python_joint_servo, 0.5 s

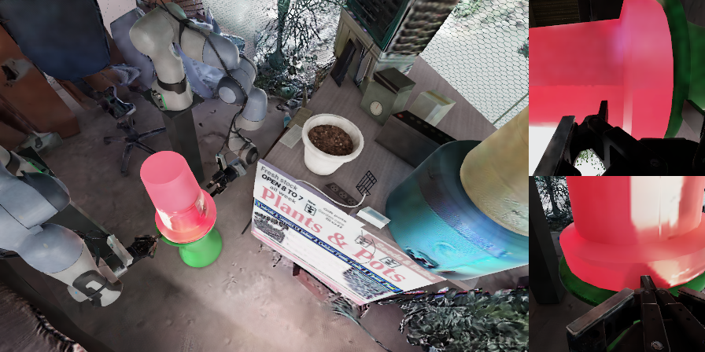R joints 3 92 -4 -94 94 98 -6, 342 -107 436, 0 98 -22, 100 0 -1, 0. L joints 22 96 -1 -87 -69 96 97, 338 192 455, 1 -100 -6, 7 6 -100, 84. Camera 868 -156 1540, -30 47 -83, 75 66 10
right.servo_j([0.055, 1.612, -0.078, -1.643, 1.640, 1.718, -0.098])
right.gripper.move(0.000)
left.servo_j([0.386, 1.684, -0.023, -1.524, -1.208, 1.675, 1.697])
left.gripper.move(0.084)

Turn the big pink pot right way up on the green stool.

right.servo_j([0.071, 1.575, -0.030, -1.685, 1.658, 1.737, -0.113])
left.servo_j([0.386, 1.682, -0.023, -1.525, -1.208, 1.675, 1.697])
